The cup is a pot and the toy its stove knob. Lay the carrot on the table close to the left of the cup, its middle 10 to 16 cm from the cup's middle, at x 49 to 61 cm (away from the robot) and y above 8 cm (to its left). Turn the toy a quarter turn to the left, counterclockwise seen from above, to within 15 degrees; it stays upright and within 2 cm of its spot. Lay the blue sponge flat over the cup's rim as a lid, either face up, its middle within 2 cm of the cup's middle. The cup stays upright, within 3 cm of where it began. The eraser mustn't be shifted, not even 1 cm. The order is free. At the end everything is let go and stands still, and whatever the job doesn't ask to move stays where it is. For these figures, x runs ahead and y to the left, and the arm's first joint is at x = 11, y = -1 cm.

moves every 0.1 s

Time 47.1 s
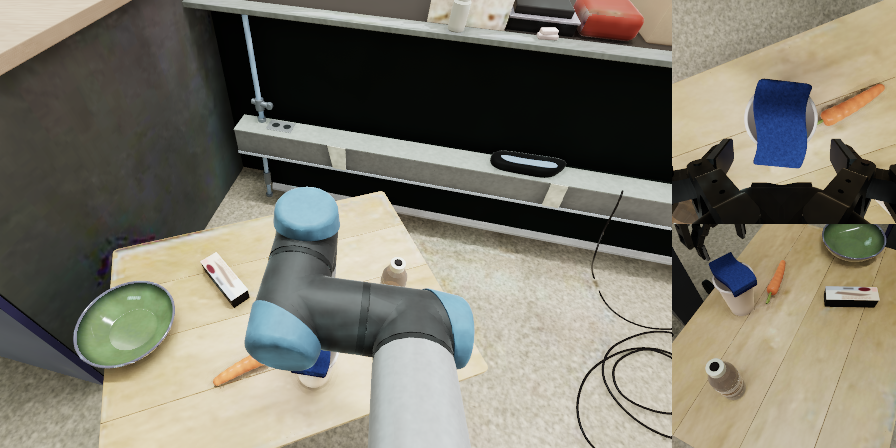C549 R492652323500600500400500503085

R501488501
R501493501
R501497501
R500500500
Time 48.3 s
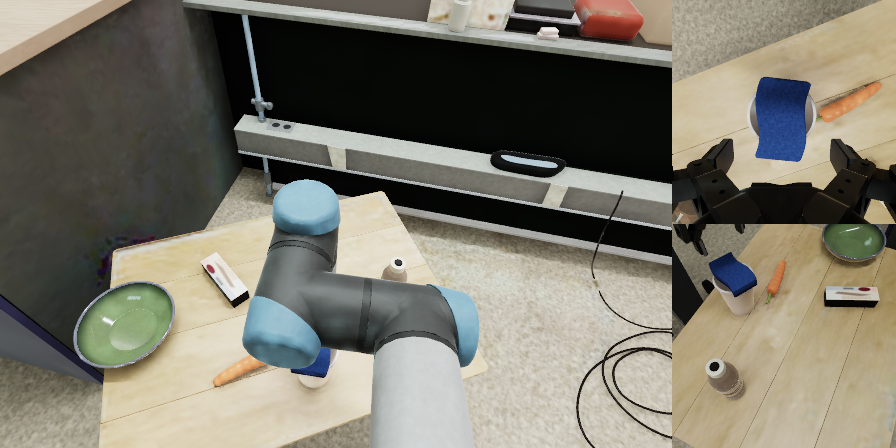C549 R493650323500600501400500503085

hold
hold
hold
hold
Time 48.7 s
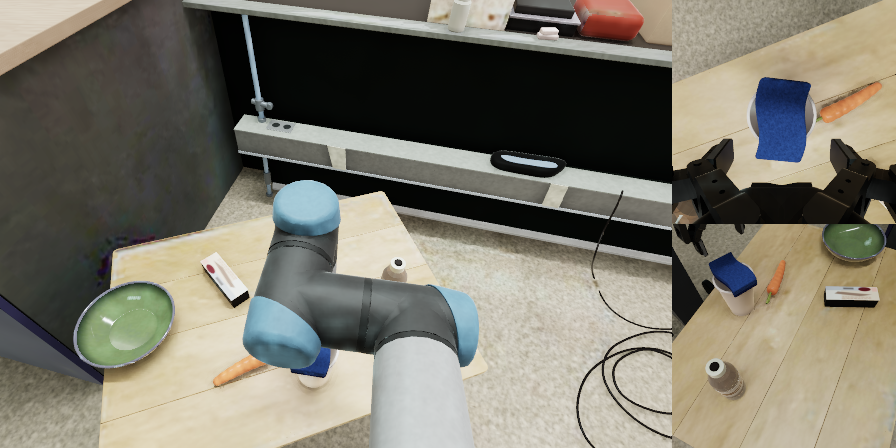C549 R493650323500600501400500503085

hold
hold
hold
hold
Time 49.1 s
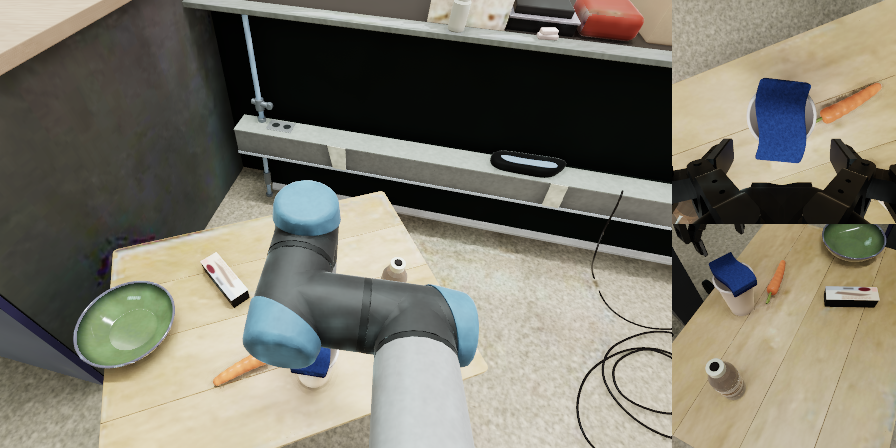C549 R493650323500600500400500503085

hold
hold
hold
hold
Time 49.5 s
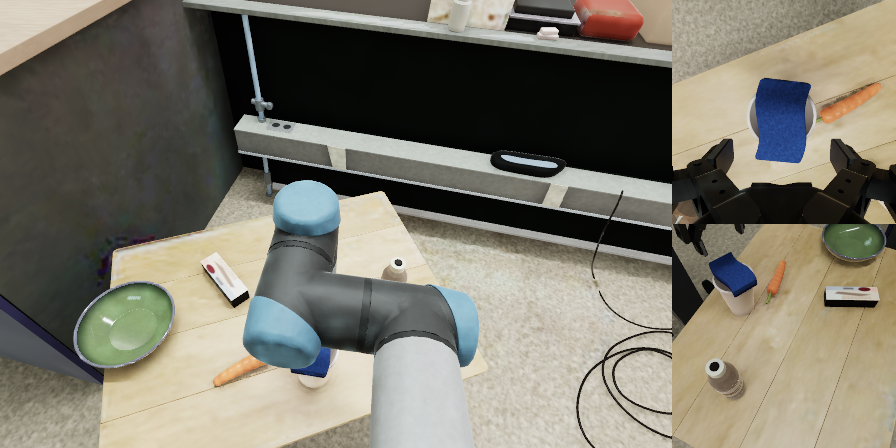C549 R493650323500600500400500503085

done
